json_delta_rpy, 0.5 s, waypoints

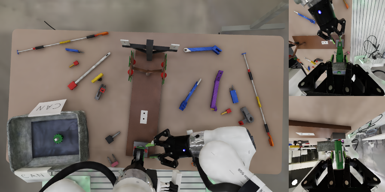R 265 -16 110, -22 84 -50, -97 -25 0, 40. L 255 28 232, 0 -1 -100, -99 15 0, 42. Camera 455 -8 852, 2 2 -100, -1 -100 -2

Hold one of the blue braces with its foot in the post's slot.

{"right": {"position": {"x": -0.7, "y": 0.0, "z": 0.0}, "rotation": {"roll": -0.1, "pitch": 0.4, "yaw": -0.5}}, "left": {"position": {"x": 0.0, "y": 0.0, "z": 24.0}, "rotation": {"roll": -0.1, "pitch": -0.1, "yaw": 0.1}}}
